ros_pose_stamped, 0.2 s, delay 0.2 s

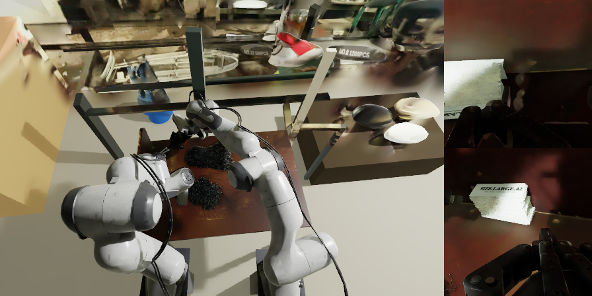R 548 295 98, -50 71 -50, 86 45 -24, 2. L 290 343 63, 0 58 -81, -100 -1 -1, 87. Camera -111 11 1247, 51 0 -86, 1 -100 1
right_pose: {position: {x: 0.5483, y: 0.2948, z: 0.0978}, orientation: {x: -0.500, y: -0.707, z: -0.165, w: 0.473}}
right_gripper: {position: 0.0020}
left_pose: {position: {x: 0.2902, y: 0.3433, z: 0.0635}, orientation: {x: -0.677, y: 0.670, z: 0.215, w: 0.217}}
left_gripper: {position: 0.0872}

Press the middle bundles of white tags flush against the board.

right_pose: {position: {x: 0.5481, y: 0.2946, z: 0.0976}, orientation: {x: -0.499, y: -0.707, z: -0.165, w: 0.473}}
right_gripper: {position: 0.0016}
left_pose: {position: {x: 0.3444, y: 0.3168, z: 0.0669}, orientation: {x: -0.713, y: 0.676, z: 0.135, w: 0.129}}
left_gripper: {position: 0.0876}
